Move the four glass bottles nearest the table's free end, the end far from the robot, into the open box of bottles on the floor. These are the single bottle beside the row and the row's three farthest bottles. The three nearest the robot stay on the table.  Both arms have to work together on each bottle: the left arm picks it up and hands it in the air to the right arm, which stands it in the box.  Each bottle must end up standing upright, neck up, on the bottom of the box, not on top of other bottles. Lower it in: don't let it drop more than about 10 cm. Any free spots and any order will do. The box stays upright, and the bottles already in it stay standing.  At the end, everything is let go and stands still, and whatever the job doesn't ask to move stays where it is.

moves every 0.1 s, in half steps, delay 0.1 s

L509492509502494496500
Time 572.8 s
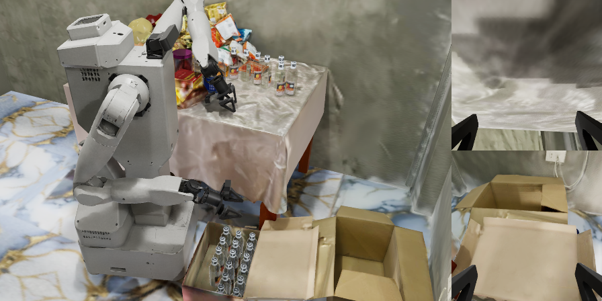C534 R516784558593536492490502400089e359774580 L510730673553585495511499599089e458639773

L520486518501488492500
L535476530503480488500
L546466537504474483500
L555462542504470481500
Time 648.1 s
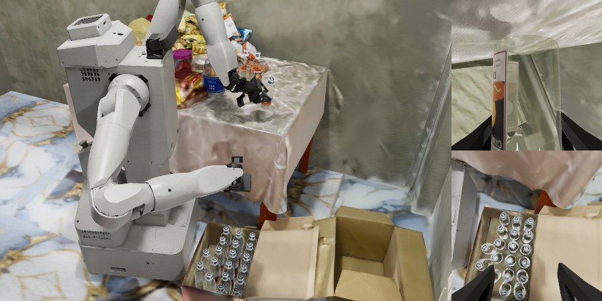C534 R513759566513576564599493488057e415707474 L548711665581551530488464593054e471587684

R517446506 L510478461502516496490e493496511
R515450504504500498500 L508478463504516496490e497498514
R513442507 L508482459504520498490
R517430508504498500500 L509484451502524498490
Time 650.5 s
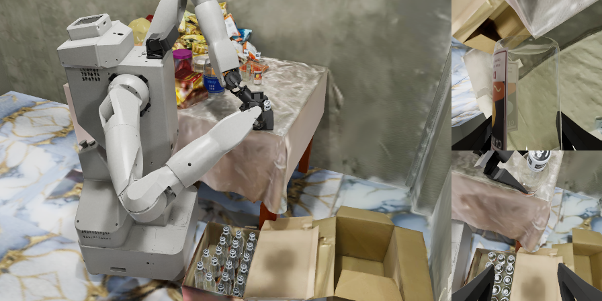C534 R533693576519563575598488486057e441707481 L544713618571565472564458564054e472588684

R516462539506498497500 L514476462500514496490
R508478523 L511480473499508494490
R508488519e517486504 L512482477499508494490e507504509
R508492519e514484501 L509482475499508494490e507506511
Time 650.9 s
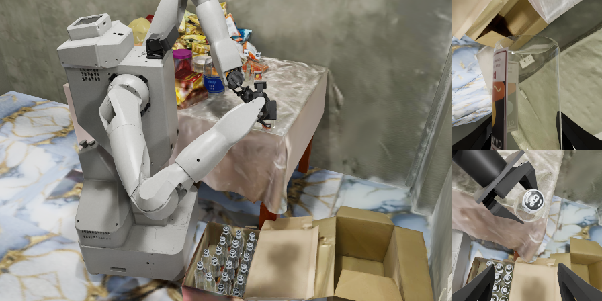C534 R535688582518561577598488487057e449708485 L544713613567567468570458558054e472588684

R508484517502500498500 L511480475497508494490
R507480513 L514478482496506496490
R506490515 L514476482495506494490
R504494518 L514476482497504494490
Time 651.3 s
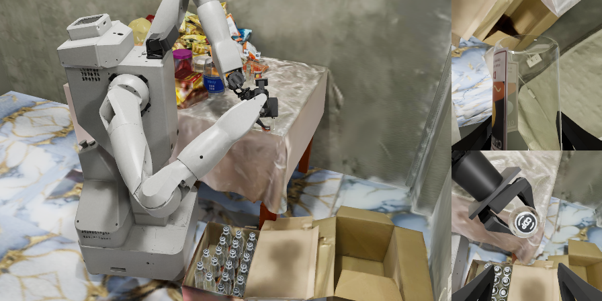C534 R536685585519560578598487486057e452706485 L544713609564568464574458553054e474589684

R506494515e508484499 L512478481497506494490
R506492515e506480497 L512478479497506494490
R503488506 L512478483497504494490
R502488500 L513478487497502494490
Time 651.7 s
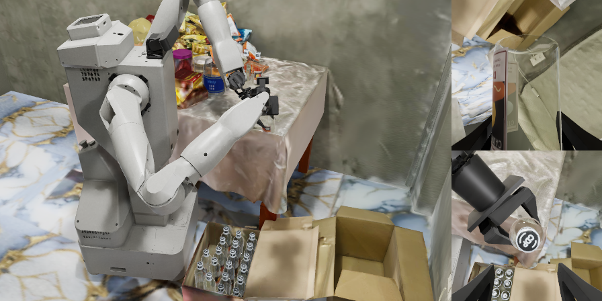C534 R537685589518560578598487487057e454704486 L544713608563569463575459551054e474589684

L511480491495502492490
L511480491495502492490
L511478491495500492490
L513478493497500494490
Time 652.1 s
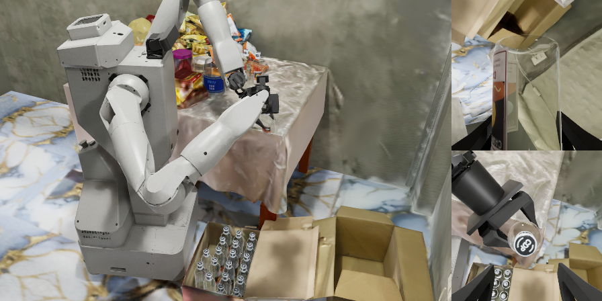C534 R537684589518560578598487487057e454704486 L544713607562568462576459550054e474589684

L513478493497500494490
L513478493497500492490
L513478493495500492490
L513478493495500492490
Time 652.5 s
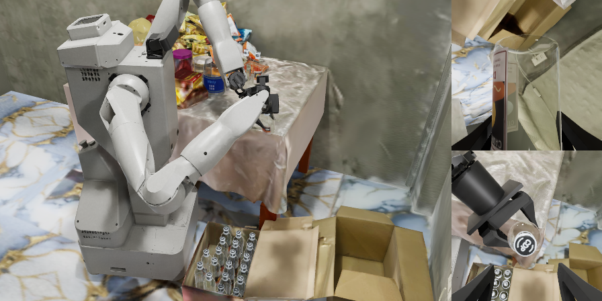C534 R537684589518560578598487487057e454704486 L544713608562569463576459550054e474589684

R503510514504498502500 L513478493495500492490
R505520528 L513478493495500492490
R506534542502498504500 L513478493495500492490
R506544554503496506500 L510482495
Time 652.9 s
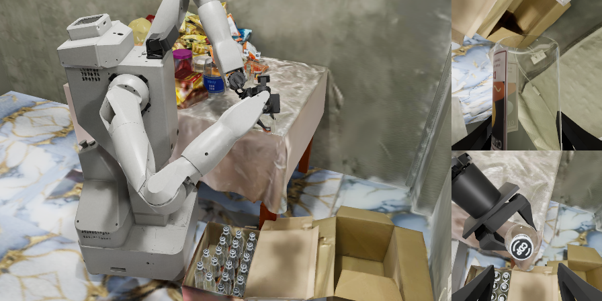C534 R539685591519559579598487486057e455705487 L544713607563568462576458551054e474589684

R505538550e520510516 L510482495
R504530538e513498507 L510482495
R500510518 L508484495
R500490502 L506488495
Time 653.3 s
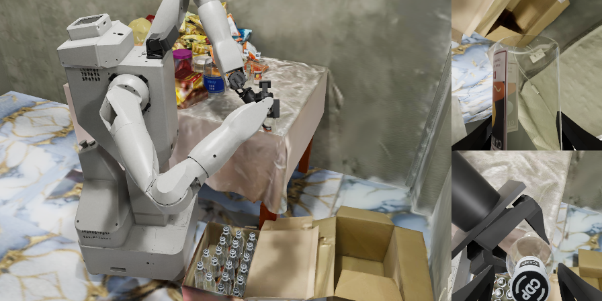C534 R539694600515559580599491488057e459708490 L545712607564567462575458551054e474589684

R498492500500498498460 L502494498
R498500500500500500460
R500498500500500498460
R496500500500498500472
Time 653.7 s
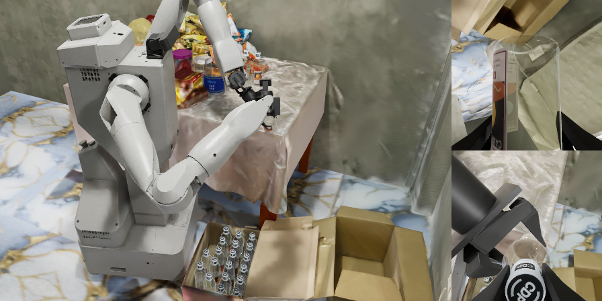C534 R540692600517558579599489487029e459707490 L545711606564566461575457551054e474589684

R494502503500498502471
R494502501500498500471
R496488500 L502512500
R496474500 L502524500
R496476500 L498522504502498502536
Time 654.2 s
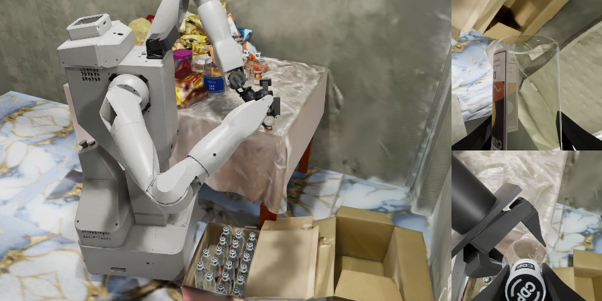C534 R541692599518559579598488487029e459707490 L545711606565565460575457551054e474589684

R494480501 L495518509504498502536e513510509
R496484498e497476490 L480514524504500504532e500502522
R503486494e495472488 L461514534503502508511
R507484475 L449510552505500508500
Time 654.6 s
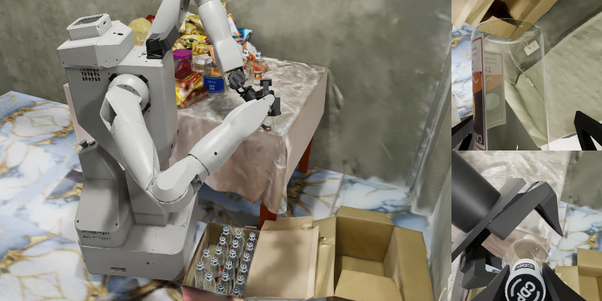C534 R540694600514560579599492489029e459705489 L545710608567563460573456552088e473589687

R512482459502500496490 L446500560505502506500
R508488463 L455500553503502506500
R492502459498500498490 L470502559503500506500
R474512448496500498490e448478465 L477506565503500508500
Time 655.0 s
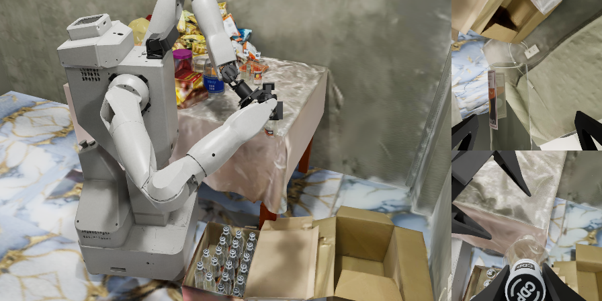C534 R542694592516560578599491487029e454702486 L538706618567563460573455552088e466585696

R463520440494498501490e435476461 L482506572503500508500
R462532448494500501490 L482506558503502506500
R466536465496500496490 L485508546503502506500
R461550476496498498490 L484512540503502508500
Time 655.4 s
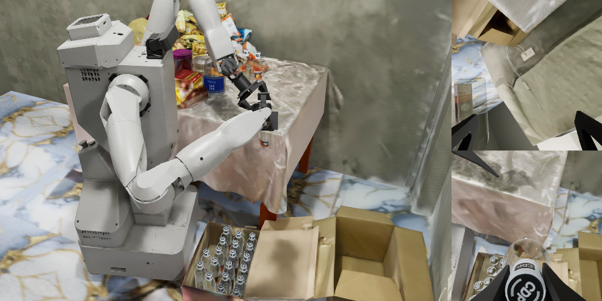C534 R536701582515564575599492487029e445699480 L538704629567563461573455553088e461584703

R470536487 L483516530505500508500
R473534489498500500490 L486516516505500506500e502504516
R470538487496500498490 L486520505505502508500e507506509
R462552486494498501490 L485522506503502508500
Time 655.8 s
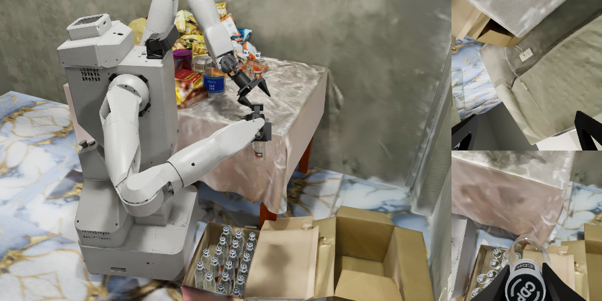C534 R530712579515567573599491488029e437700477 L538702633567562460572455552088e459584707

R470540487 L485524508503500508500
R473536489498500500490 L486522505505500508500
R471538489498500496490 L486524505505500508500
R462552486496498500490 L486524505505500508500
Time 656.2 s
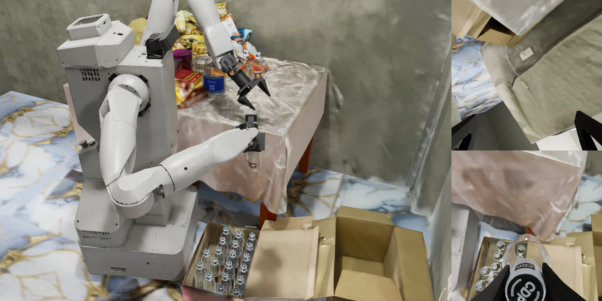C534 R524722577514570570599492488029e430699475 L538702633567562460572455553088e459584708

R470540487 L487524507505502508500
R475536491498498500490 L487522507505502508500
R473540491496498496490 L486522505505500508500
R463554488494498501490 L486524503503500508500
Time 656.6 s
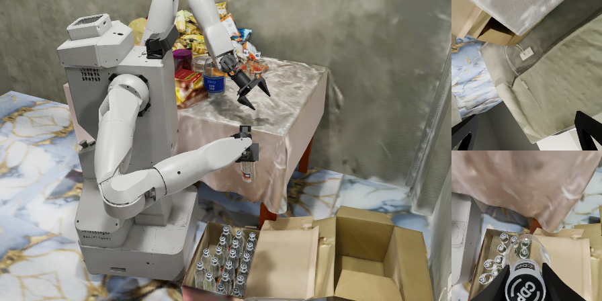C534 R519731574513572568599493488029e424699474 L538702633567562460573455552088e459584708

R469538489 L486526505505500508500
R473536491498500500490 L487524507505500508500
R473538491498500496490 L487522507505500508500
R463554488496498500490 L486522505505500508500
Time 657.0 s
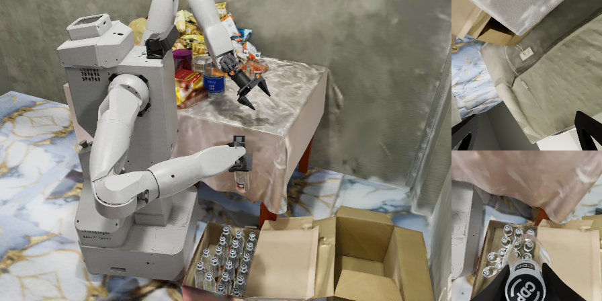C534 R513743571513575564599493488029e418698472 L538702633567562460572455552088e459584708

R469540491e476504499 L486524505505500508500
R473538493498498500490 L487524507505500508500
R471544493498498498490 L487524507503500508500
R459558488496498502490 L487524507503500508500
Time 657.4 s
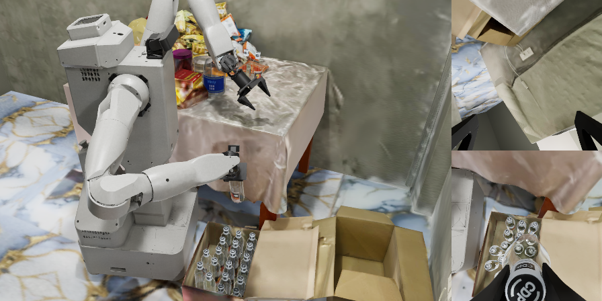C534 R508752568512577562599494489029e414698472 L538702633567562460572455552088e459584708

R469540491 L486524505505502508500
R473536493496498500490 L486524505505500508500
R475538493496498496490 L486522505505500508500
R465554490496500500490 L486524505505500508500
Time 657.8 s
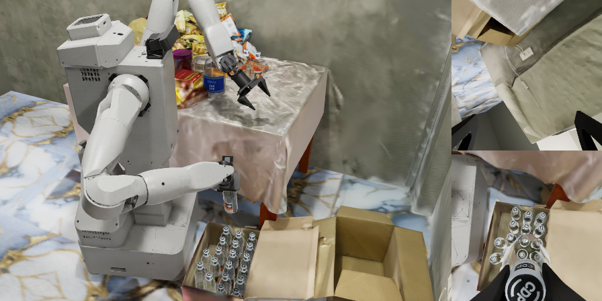C534 R502764565511580558599494489029e410697471 L538702633567562460572455552088e459584708

R469540493 L486524505505500508500
R471538495498498502490 L487524507505500508500
R473540493496498498490 L487522507505500508500
R468552487496498498490 L487522507503500508500
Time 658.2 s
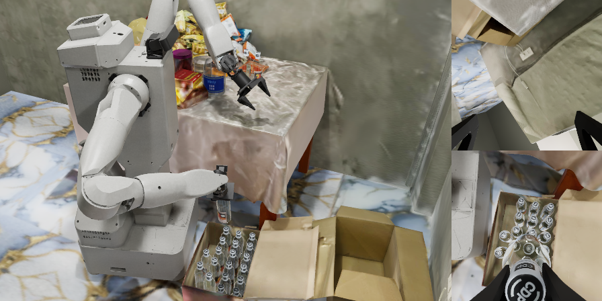C534 R496774562510583555599495489029e407697471 L538702633567562460572455552088e459584708

R471538493 L487524507505500508500
R471540495498498502490 L486524505505502508500
R473544493496498500490 L486524505505502508500
R468554487496500500490 L486524505505500508500
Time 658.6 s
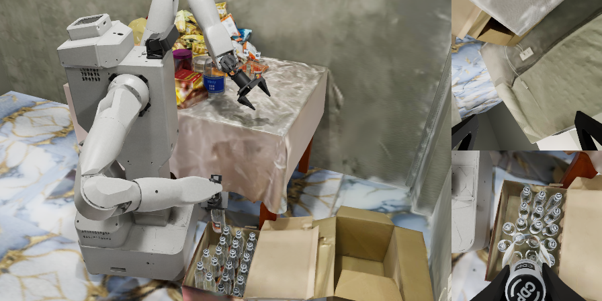C534 R490784560508584553599497489029e405697471 L538702633567562460572455552088e459584708

R473540493 L485524506505500508500
R473538495498498502490 L485524506505500508500
R473544493496498500490 L486522505503500508500
R471554491496500498490 L487524507503500508500
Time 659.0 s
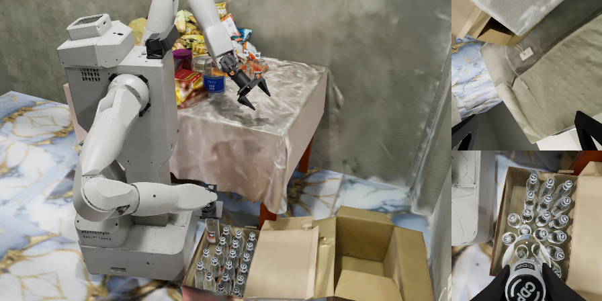C534 R485794557507586550599498489029e403698471 L538702633567562460572455552088e459584708

R474540497 L487524507505500508500
R470540499498498504490 L486524505505500508500
R472546497496498502490 L486524505505500508500
R471556493 L487524507505500508500
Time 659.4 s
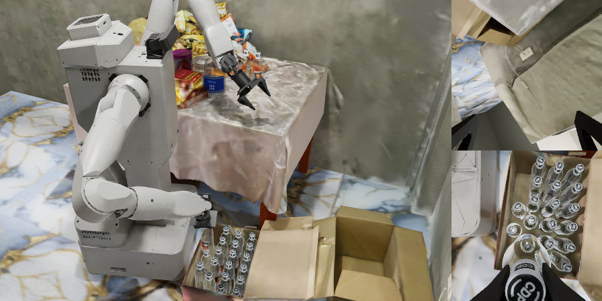C534 R479804553506589546599499488029e402699471 L538702633567562460572455552088e459584708

R476540499498498500490 L486522505505500508500
R472540499498498502490 L486524505505500508500
R474542499498498502490 L487524507503500508500
R477544496e490524505 L487524507503500508500
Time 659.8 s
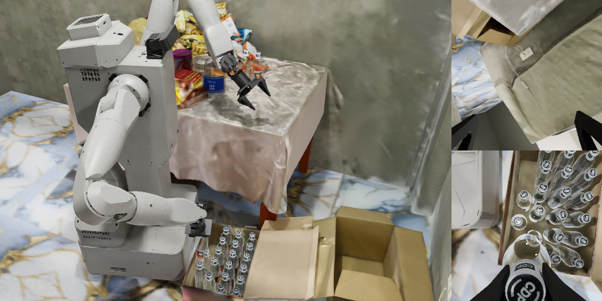C534 R473816550506590542599499489029e401702472 L538702633567562460572455552088e459584708

R476538499498498500490e488522505 L486522505505500508500
R480524504 L486524505505502508500
R471528507 L486524505505500508500
R479520506500498504490 L486524505505500508500
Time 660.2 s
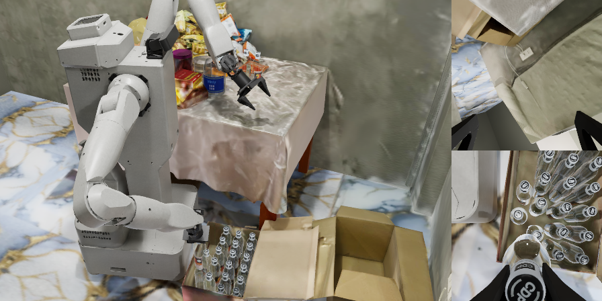C534 R470821548506591540599498489029e400704473 L538702633567562460572455552088e459584708

R490514505 L487524507505500508500
R498510504 L486522505503500508500
R494508505 L486522505505500508500
R492510505 L486524505505500508500
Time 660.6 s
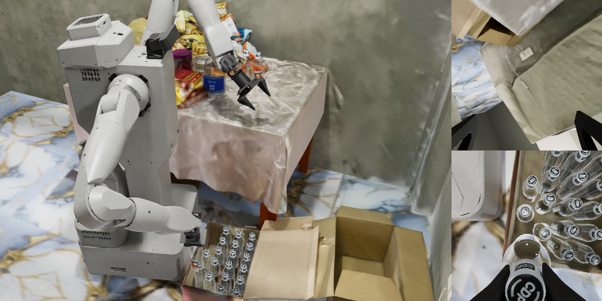C534 R468825548505592540599500489029e400706473 L538702633567562460572455552088e459584708

R493508507500498500490 L486524505505500508500
R493510507 L486524505505500508500
R497504508 L487524507503500508500
R499498508 L486522505503500508500
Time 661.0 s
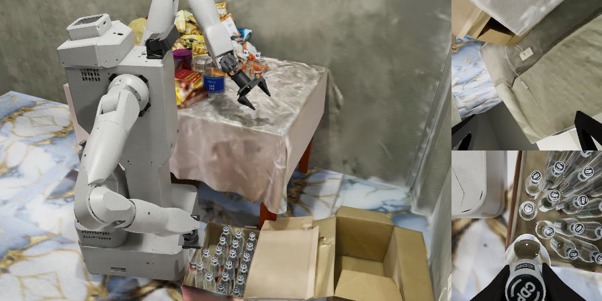C534 R466828547504592539599500489029e400707473 L538702633567562460572455553088e459584708

R501496510 L486522505505500508500
R501494510 L487522507505500508500
R501494508 L486524505505502508500
R501494510 L486524505505502508500
R501494510 L486524505505500508500
R501494510 L486524505505500508500
R501494510 L486524505503500508500
R501494510 L486524505503500508500
R501496508 L487524507505500508500
R502496504 L487522507505500508500
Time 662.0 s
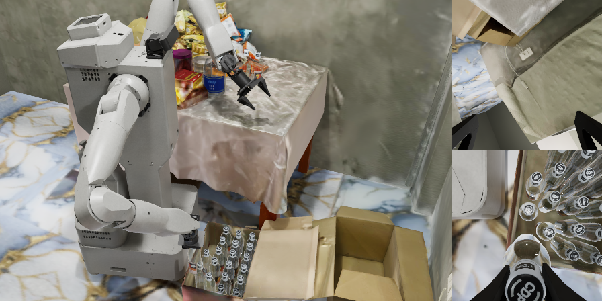C534 R466828548504592539599500489029e400707473 L538702633567562460572455553088e459584708

L486522505505502508500
L486524505505502508500
L486524505505500508500
L485524506505500508500
L486524505505500508500
L487524507503500508500
L487524507503500508500
L486524505505502508500
L486522505505502508500
L486522505505500508500
L486524505505500508500
L486524505505500508500
L486524505505502508500
L486522505505500508500
R496522500 L486524505503500508500
R492544501502500502490 L485524506505502508500
R488568501 L485524508505500508500
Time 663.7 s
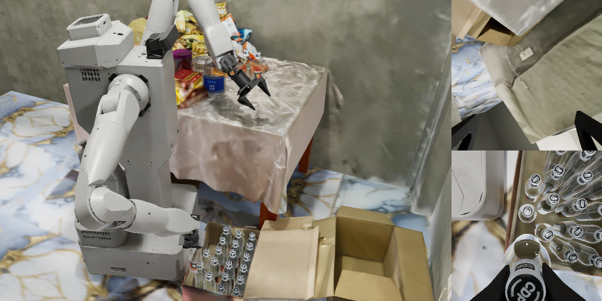C534 R467830548505591540599499490029e401709474 L538702633567562460572455553088e459584708

R484578504 L487524507505500508500
R485578506 L486524505505500508500
R490576505 L486524505505500508500
R496576502 L486524505505502508500
